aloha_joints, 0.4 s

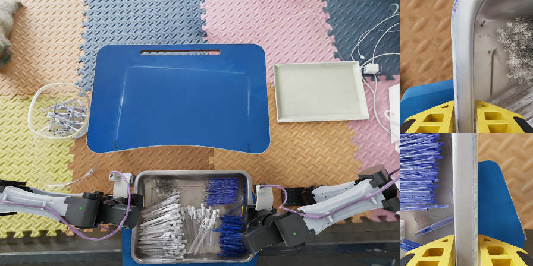R joints 112 74 60 -65 21 114, -37 -150 -76, 27 30 -92, -4 -95 -32, 14. L joints -101 51 49 -71 -14 -100, 7 225 -82, 18 -32 -93, -2 -95 33, 12. Camera -1 -11 833, 25 2 -97, -3 -100 -3
[-1.765, 0.895, 0.859, -1.239, -0.244, -1.738, 0.13, 1.952, 1.292, 1.051, -1.133, 0.369, 1.998, 0.15]

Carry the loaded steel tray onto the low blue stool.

[-1.762, 0.901, 0.860, -1.224, -0.263, -1.736, 0.34, 1.948, 1.296, 1.053, -1.143, 0.361, 2.001, 0.35]
